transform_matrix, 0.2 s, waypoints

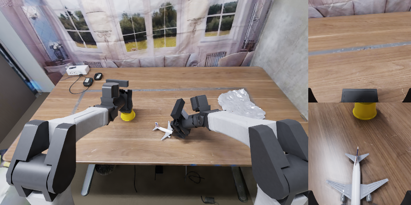R 415 -75 30, 30 69 -66, 92 -38 2, 43. L 539 176 92, 87 -12 -49, -14 -99 -1, 45. Camera 23 15 645, 69 2 -73, 1 -100 -2
right matrix: 0.240 0.923 0.300 0.415 0.612 -0.384 0.691 -0.075 0.753 0.018 -0.657 0.030; gripper: 0.043
left matrix: 0.481 -0.139 0.865 0.539 -0.074 -0.990 -0.118 0.176 0.873 -0.007 -0.487 0.092; gripper: 0.045

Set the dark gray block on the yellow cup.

right matrix: 0.262 0.920 0.291 0.408 0.613 -0.392 0.686 -0.076 0.745 -0.002 -0.667 0.020; gripper: 0.042
left matrix: 0.496 -0.142 0.857 0.539 -0.078 -0.990 -0.119 0.175 0.865 -0.008 -0.502 0.082; gripper: 0.000
